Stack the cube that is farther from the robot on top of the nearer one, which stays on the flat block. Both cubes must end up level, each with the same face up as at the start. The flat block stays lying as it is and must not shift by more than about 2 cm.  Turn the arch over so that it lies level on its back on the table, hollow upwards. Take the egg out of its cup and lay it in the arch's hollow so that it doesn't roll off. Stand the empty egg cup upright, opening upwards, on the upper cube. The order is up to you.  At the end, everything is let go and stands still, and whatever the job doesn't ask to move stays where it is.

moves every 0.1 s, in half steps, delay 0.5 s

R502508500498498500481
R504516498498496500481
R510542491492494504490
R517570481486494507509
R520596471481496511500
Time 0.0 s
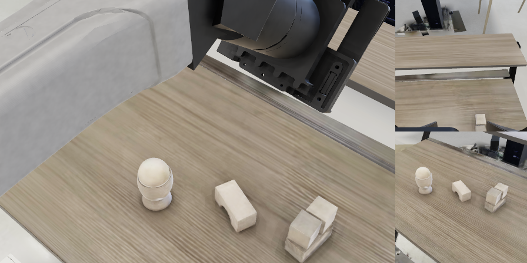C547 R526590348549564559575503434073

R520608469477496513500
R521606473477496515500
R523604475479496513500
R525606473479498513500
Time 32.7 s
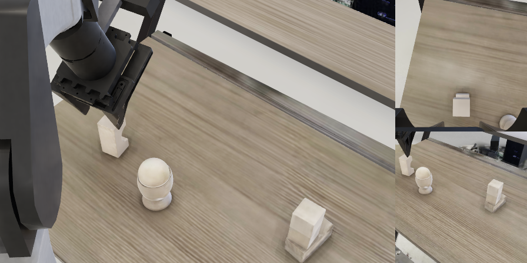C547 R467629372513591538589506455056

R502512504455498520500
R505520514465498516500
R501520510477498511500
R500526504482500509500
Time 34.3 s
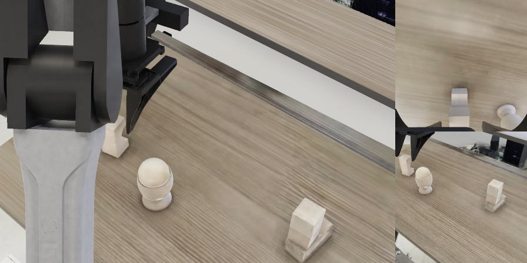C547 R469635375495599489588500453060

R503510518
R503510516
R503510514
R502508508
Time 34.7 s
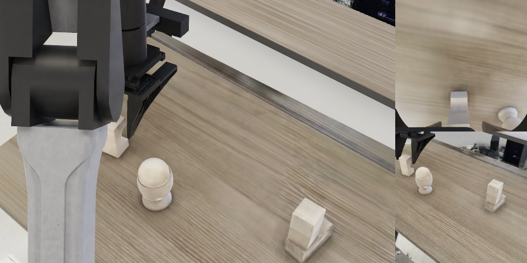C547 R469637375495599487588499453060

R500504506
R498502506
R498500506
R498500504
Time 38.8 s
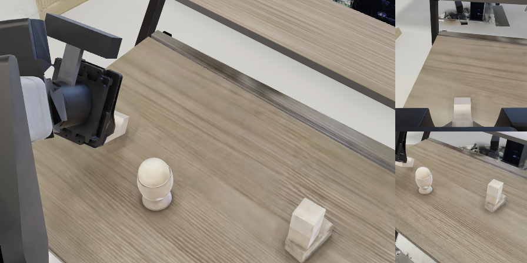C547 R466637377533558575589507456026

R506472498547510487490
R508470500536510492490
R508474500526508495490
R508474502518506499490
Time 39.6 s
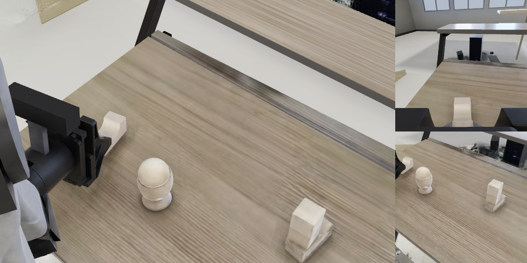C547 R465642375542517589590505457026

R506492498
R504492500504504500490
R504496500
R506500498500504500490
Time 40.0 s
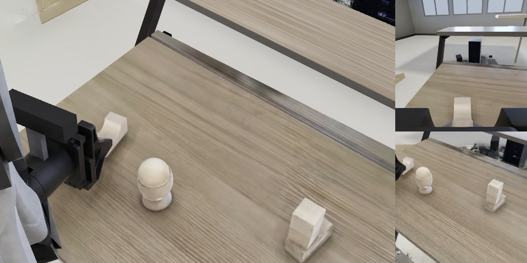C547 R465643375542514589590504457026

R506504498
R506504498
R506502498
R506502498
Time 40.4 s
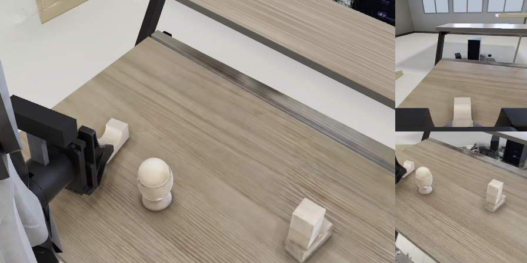C547 R465645374543515589590502456026

R506502498
R506502498
R506502498
R506502498
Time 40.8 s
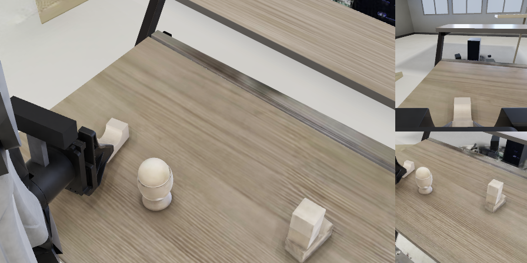C547 R465645374543514589590503456026

R504502498
R504502496
R502502496
R504502496
R504504498
R504502498
R502502498
hold
R502504498
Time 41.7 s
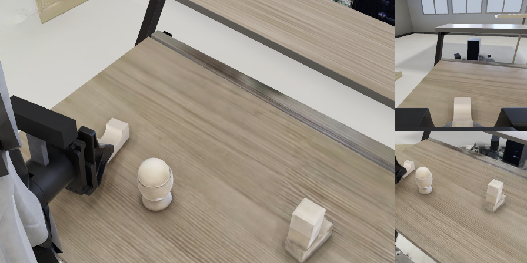C547 R465645374544515589590502456026

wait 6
R500502498500500498535
R500500498500498498535
R498498500500498498527
R494484508506498502506
R489470515510496505500
R487458517514496507500
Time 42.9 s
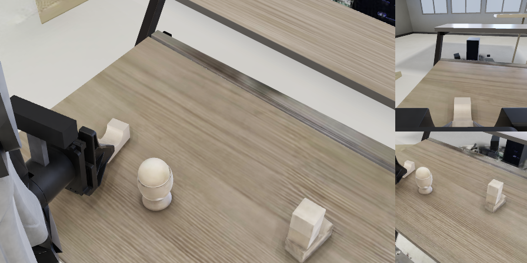C547 R465645374544515588589502455030

R488464505499492510500
R488472493485488513500
R493466476471484520500
R500468464461482524500
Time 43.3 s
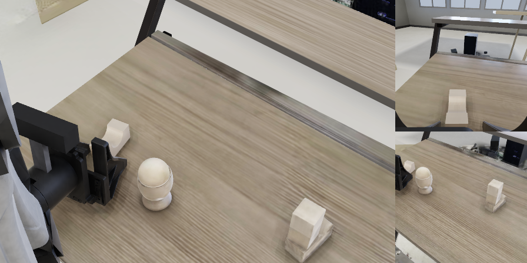C547 R467648372545519587589497454061

R506462458453480527500
R502456458449478529500
R500464454443476527500
R499474448439474527500
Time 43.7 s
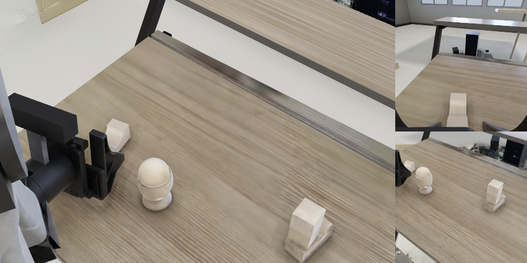C547 R466645371544521587590498456061

R503490444435476526500
R503494442437476525500
R503484442439476523500
R503476444441476523500
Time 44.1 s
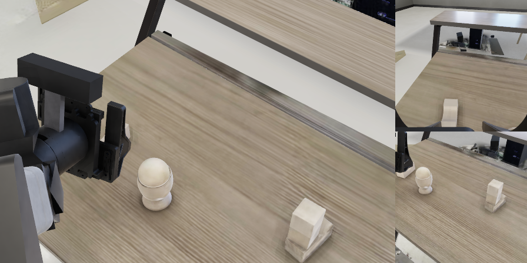C547 R470632367536540585592502460061

R505468448443476521500
R507464448445478521500
R509466449447478519500
R511466451447478519500
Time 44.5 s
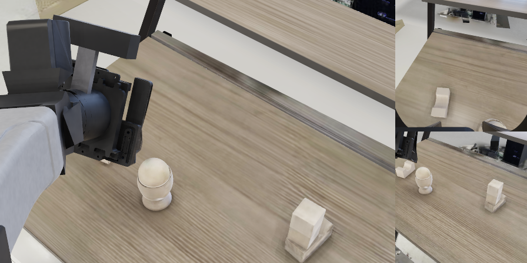C547 R475627361526566571593502464061

R514472467453480517500
R519476483463484514500
R510482493477486511500
R506492504488490509500
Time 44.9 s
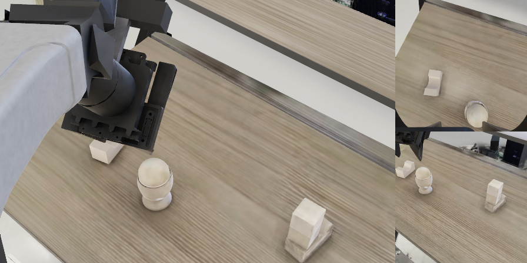C547 R479622354516585550595500468061

R503498514498492506500
R505502524502494506500
R510500534506496504500
R508494536510496503500
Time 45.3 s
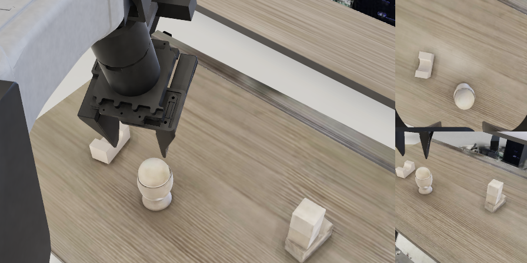C547 R484619350509596526596498473061

R506494532512496503500
R502498528512496503500
R501502526510498503500
R501502526510498503500
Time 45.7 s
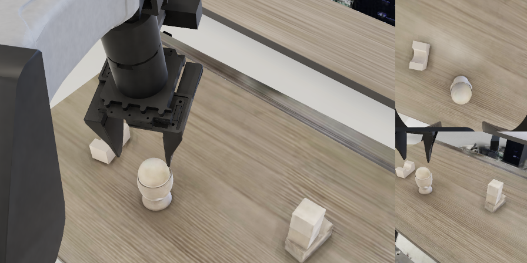C547 R485621348506598517597498475061

R501502526510498503500
R499500526512498503500
R499498526512498501500
R499498526512498501500
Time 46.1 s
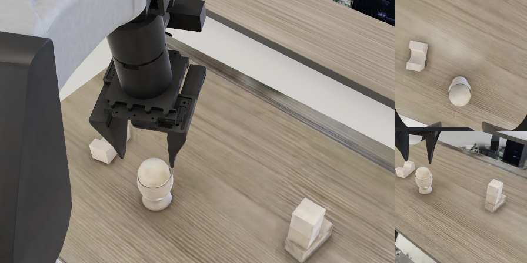C547 R485621348506599515597498476061

R499498526512498503500
R499498524512498501500
R501498520510498501500
R501498512506498500500
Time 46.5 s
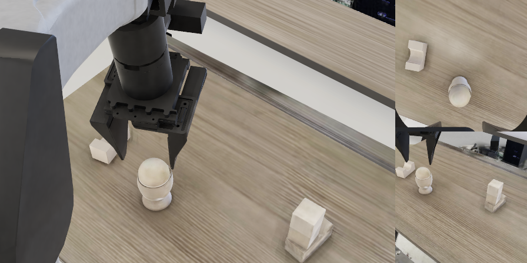C547 R485622348505599514597498476061

R500498506
hold
hold
hold
R505506510504500500500
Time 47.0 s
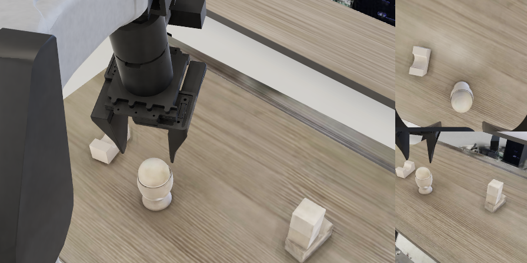C547 R485622351504598519597500476061

R507514524510500499500
R507530524508500500500
R507540520
R505542514
R505540512
R503528510
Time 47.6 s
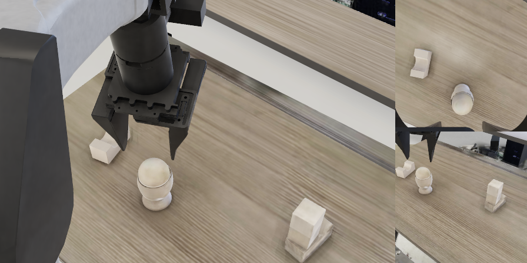C547 R485622352504598521597501477061

R502522506500502500500
R502520502498502500500
R500522496
R500526492494502500500
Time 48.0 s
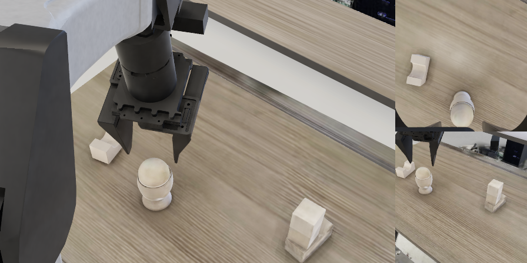C547 R486627354504597523597501477061

R499526490492502502500
R500520494494502500500
R500514496
R500508498
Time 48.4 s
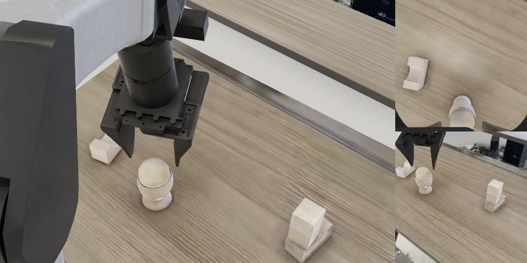C547 R486630355504597523597501477061

R500506498
R500506498
R500506498
R500506498
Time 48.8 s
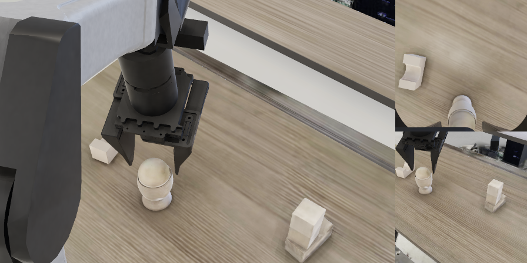C547 R486633354504598521597501477061

R500504498
hold
hold
hold
R500500500500500500468
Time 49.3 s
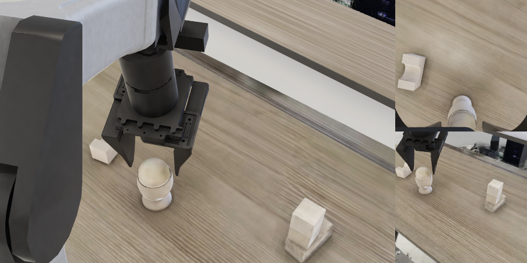C547 R486633354504598521597501477061

R500500500500500500468
R500500500500500500481
R502500500500500500492
R500500500500500500492
R500500500500500500492
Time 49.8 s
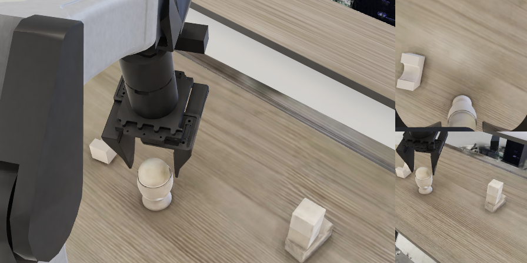C547 R486634354504598520597501477054

R502482500506500498490
R502466502512500497490
R498440506524500495490
R497416510534500492490
R480420531532494492490
R465440552524488495490
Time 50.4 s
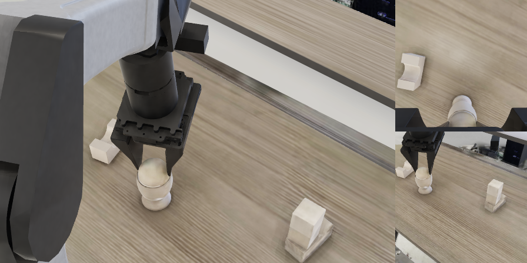C547 R486634354503598520597501477037

R450470571510480497490
R442488581504478500490
R444498579500478500490
R444504575498480500490
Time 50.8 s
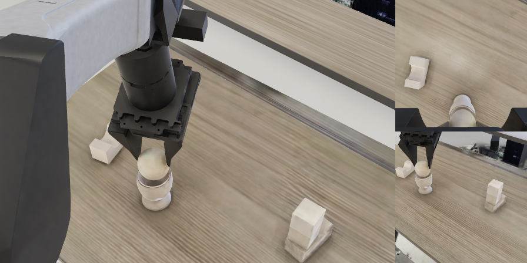C547 R486628355506596529597501476037

R446502575498480500490
R452500569498482500490
R461510548494486500490
R472518530492488500490
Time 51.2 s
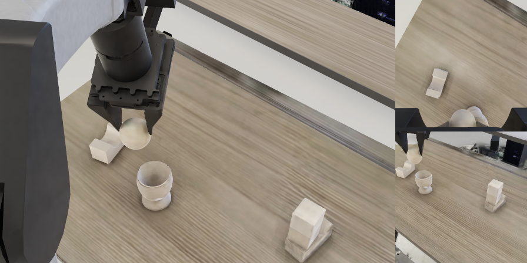C547 R479625364504594533599501487037

R479518515490490501490
R484518503490494501490
R488512499490494501490
R492508494492494500490
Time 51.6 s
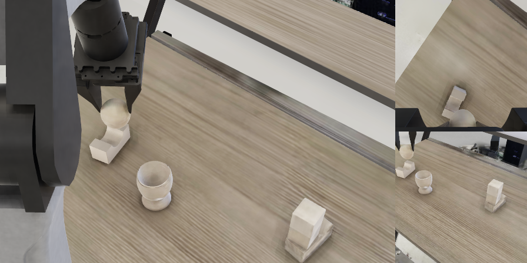C547 R471628377500595532600501496037

R492506494494496500490
R492506494494496500490
R492502496496496500490
R492508494494496500490
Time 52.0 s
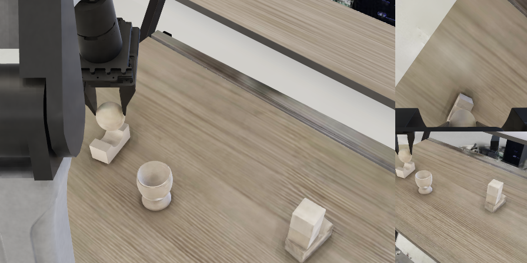C547 R468633379500596526600501499037

R494510492492496500490
R494508492494496500490
R494506494494496500490
R494504496496496500490
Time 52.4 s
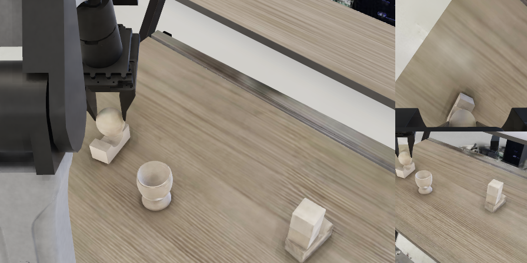C547 R468635379500597524600501499037

R494504496496496500490
R494502496
R494498498
R494496498
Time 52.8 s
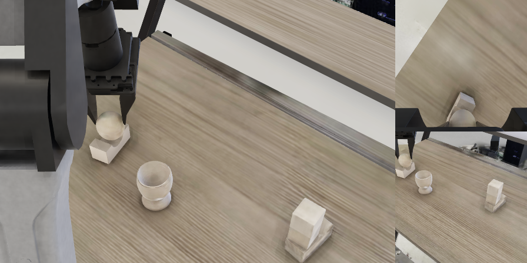C547 R468636378499598522600501499037

R494496498
R496496498
R498496500
hold
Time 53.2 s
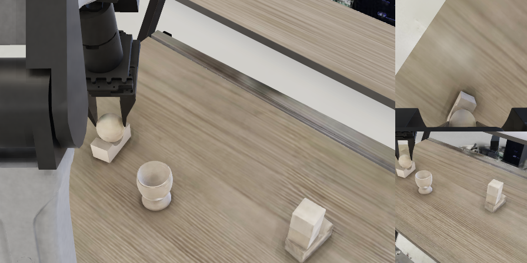C547 R468637378500598521600501499037

R500498502
hold
hold
hold
hold
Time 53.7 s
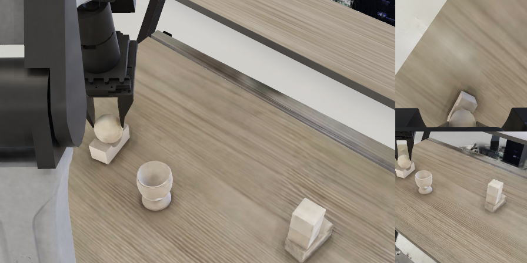C547 R467637377499598519600500500037

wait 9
R500498502502500500528
R498498502500500500528
R500498500500500500521
hold
hold
hold
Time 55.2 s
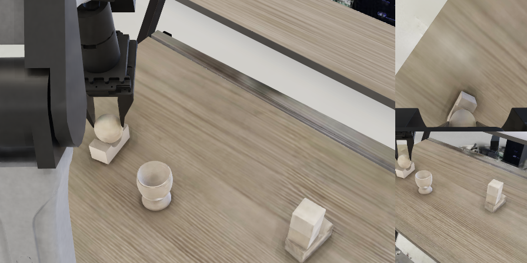C547 R467637377499598520600500501039

hold
hold
hold
hold
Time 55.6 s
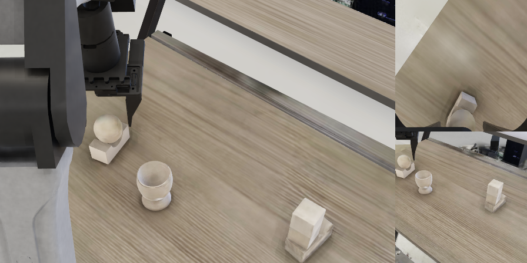C547 R467637378499598520600500501063

R500480500506500502500
R500462500510500501500
R505442486514504501500
R512424471516506501500
R525428447510510499507
R538448422500516500507
R545474409490518501505
R549490403486520501500
R549492405486522501500
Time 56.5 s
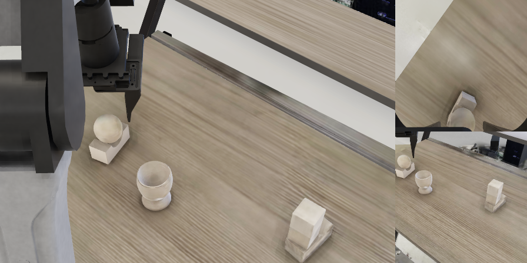C547 R467633378499597524600501501063

R547490409490520501500
R532490432492516502500
R529500442494514502500
R525510451494512500500
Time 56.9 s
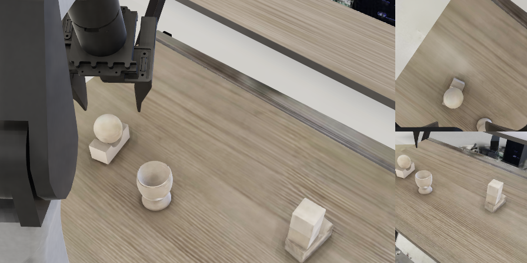C547 R473623370501596530600501495070

R527518450494512500500
R524514461496510500500
R514514471496508500500
R509518479496504500500
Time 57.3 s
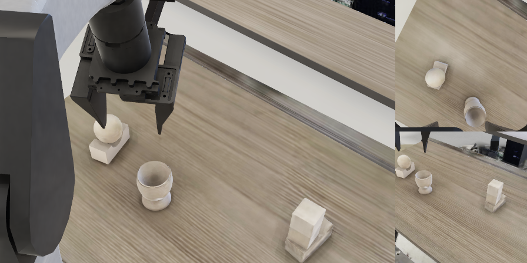C547 R480620360503596527599501485070

R505522482
R505524484494504500500
R505522486
R507522490496504500500
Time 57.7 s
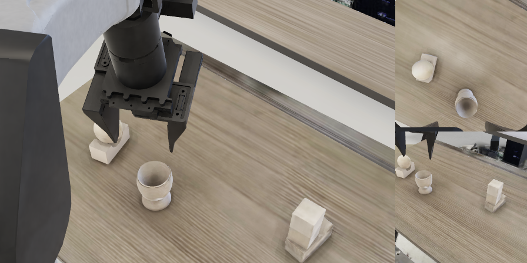C547 R484622354504597524598501479070

R505524490
R505520490
R504516492
R502514492
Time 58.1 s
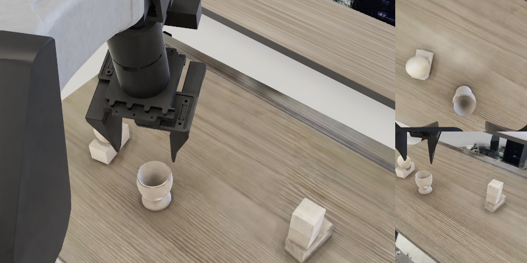C547 R484624352504598522598501478070

R502514492
R502514492
R502512494
R502506498
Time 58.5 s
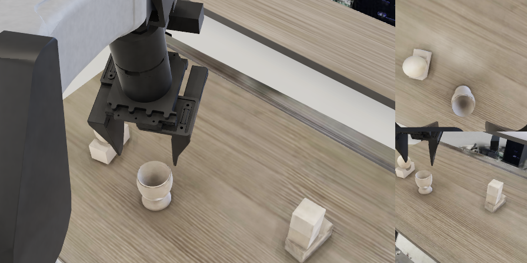C547 R485625352504598521597501477070

hold
hold
hold
hold
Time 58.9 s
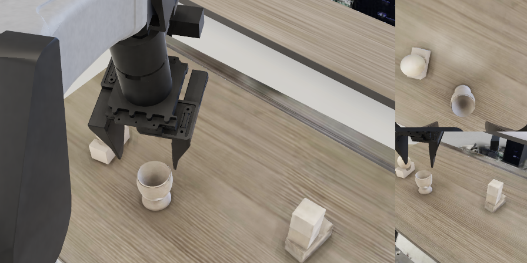C547 R485626351504598520597501477070

hold
R503508510504500500500
R507516524508500500500
R507530526508500500500
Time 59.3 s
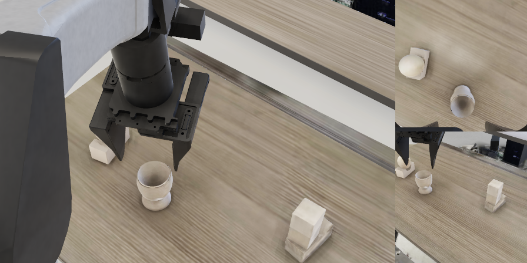C547 R485627351504598520597501477070

R507538524
R505542518
R505538516
R503524516
R503518512500500500500
R500518506
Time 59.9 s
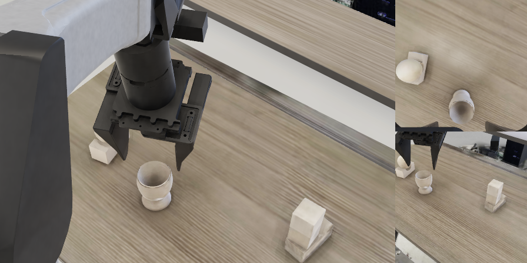C547 R486629353505597523597501476070

R498520500496500500500
R498522496494500500500
R498522496494498502500
R498520496
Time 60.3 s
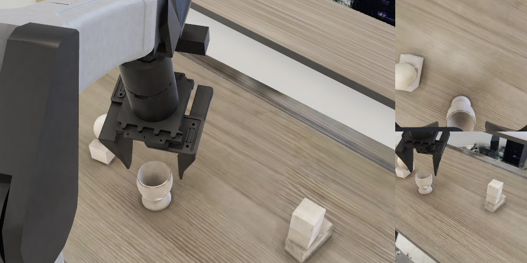C547 R486634354505597523597501476070

R498514498
R498510500
R500506502
R500506502
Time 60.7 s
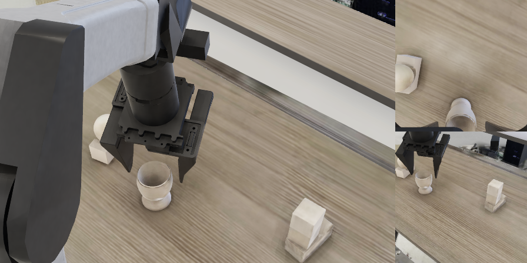C547 R486637354505598522597501476070

R498506500
R498504500
R498504500
hold
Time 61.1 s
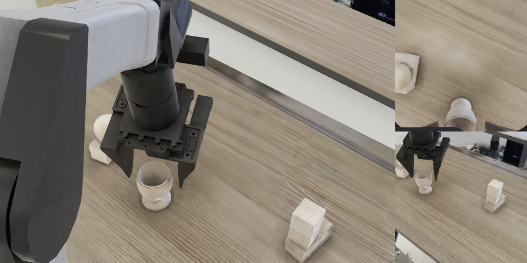C547 R486638353504598521597501476070

hold
hold
hold
R500498500498500500465
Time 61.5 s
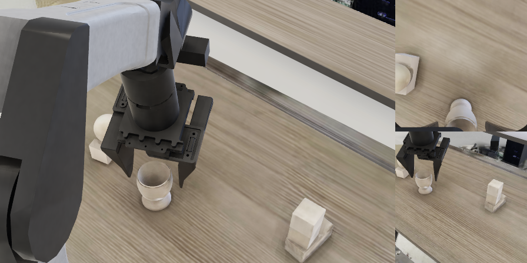C547 R486639354504598521597501476070

R500500500498500500465
R500498502500500500477
R500498502500500500491
R500498500500500498491
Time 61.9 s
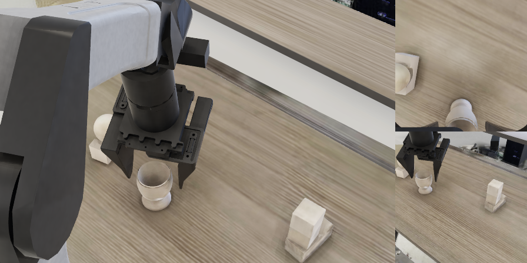C547 R486639354504598520597501476070

R502498502500500498491
R502482502506500498490
R504466504512502495490
R508444500518502495490
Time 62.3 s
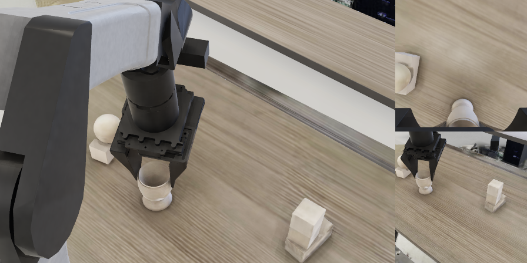C547 R486639354503598520597502476045

R512420497526504493490
R533406484526512493490
R555404471522522493490
R572424464512528495490
R578442460504530498490
R570460460498528500490
R568460460496528502490
R566460462498528502490
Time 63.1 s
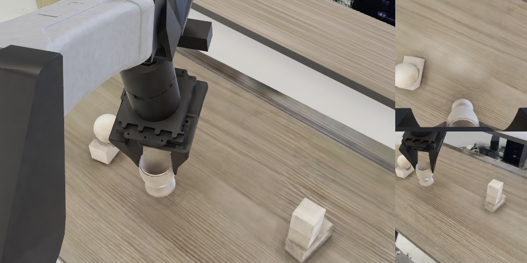C547 R489630353507595530596502473045

R568460462498530502490
R570462460498530502490
R568462460496530502490
R568460462498530502490
